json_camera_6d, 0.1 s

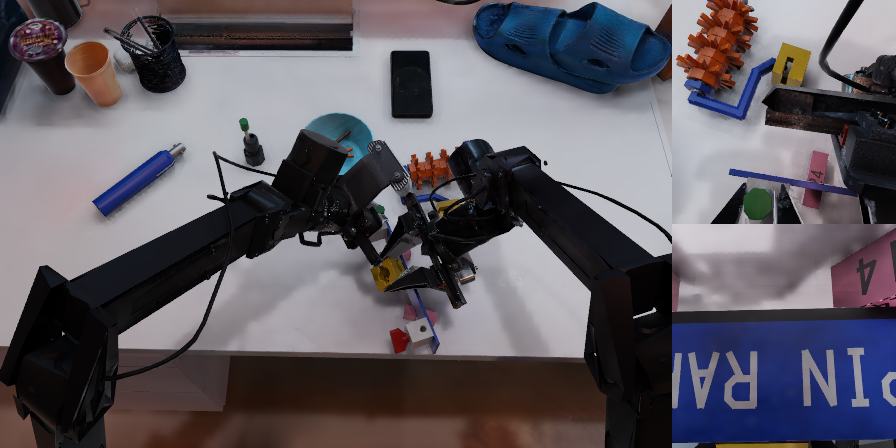R 70 70 823, -74 51 44, 32 84 -44, 34. L 58 -14 843, 62 3 79, 48 78 -41, 12. Camera 843, -3 -46 -89
{"right": {"position": [0.070, 0.070, 0.823], "rotation": [0.594, 0.187, 0.783, 0.320, 0.838, -0.442], "gripper": 0.034}, "left": {"position": [0.058, -0.014, 0.843], "rotation": [0.625, -0.626, -0.467, 0.477, 0.779, -0.407], "gripper": 0.012}}

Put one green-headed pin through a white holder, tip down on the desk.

{"right": {"position": [0.072, 0.070, 0.825], "rotation": [0.604, 0.185, 0.775, 0.319, 0.836, -0.447], "gripper": 0.023}, "left": {"position": [0.059, -0.012, 0.848], "rotation": [0.627, -0.629, -0.459, 0.476, 0.776, -0.414], "gripper": 0.000}}
